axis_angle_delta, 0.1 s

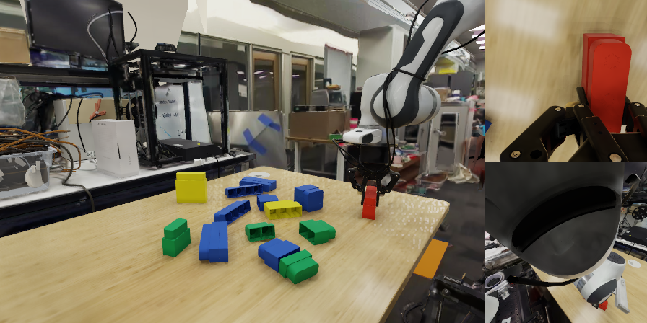R 493 -234 33, -1 1 -100, -89 -45 0, 32. Camera 106 499 316, 79 -58 -21, -59 -81 -1

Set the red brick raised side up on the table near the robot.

position: 0.9 -0.5 -0.5; rotation: -0.76 -0.61 0.22 0.4; gripper: 0.0
